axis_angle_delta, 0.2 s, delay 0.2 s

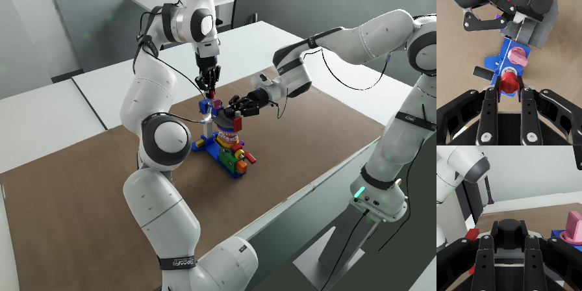R 419 33 273, -1 100 -1, 99 1 -13, 29. L 536 34 294, -13 -1 -99, -37 93 4, 26. Camera -175 522 868, 57 -42 -70, -59 -81 0

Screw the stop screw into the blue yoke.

right position: 0.0 0.0 0.0; rotation: 0.90 -0.13 0.41 0.1; gripper: 0.0
left position: 0.3 0.0 -0.2; rotation: 0.45 0.09 -0.89 1.7; gripper: 0.0
